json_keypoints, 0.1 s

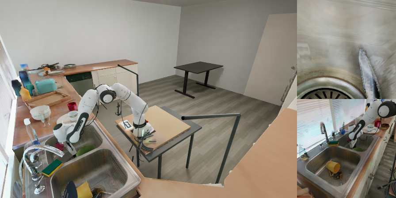R 603 -143 -179, -12 -1 -99, 18 -98 -1, 16. Camera 645 979 814, -55 -71 -44, -79 62 0
{"arm": {"points": [617.7, -142.2, -59.7, 600.0, -125.3, -178.6, 606.4, -160.9, -179.1]}}

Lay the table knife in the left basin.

{"arm": {"points": [618.1, -141.7, -50.4, 601.9, -132.7, -169.4, 605.4, -152.4, -169.7]}}
